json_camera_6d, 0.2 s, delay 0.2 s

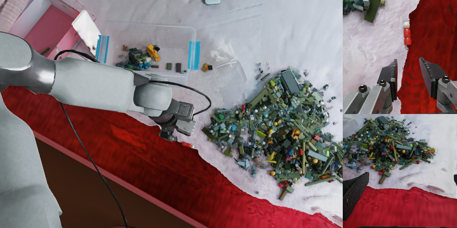R 402 316 997, 21 -59 78, 97 24 -8, 100. L 15 62 1232, 18 35 92, -32 90 -28, 28. Camera 1274, 0 -29 -96
{"right": {"position": [0.402, 0.316, 0.997], "rotation": [0.135, -0.771, -0.623, 0.969, 0.235, -0.081], "gripper": 0.100}, "left": {"position": [0.015, 0.062, 1.232], "rotation": [0.928, 0.246, -0.279, -0.324, 0.903, -0.282], "gripper": 0.028}}

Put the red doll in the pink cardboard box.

{"right": {"position": [0.402, 0.316, 0.997], "rotation": [0.135, -0.771, -0.623, 0.969, 0.235, -0.081], "gripper": 0.100}, "left": {"position": [0.034, 0.080, 1.248], "rotation": [0.929, 0.247, -0.275, -0.325, 0.902, -0.285], "gripper": 0.029}}
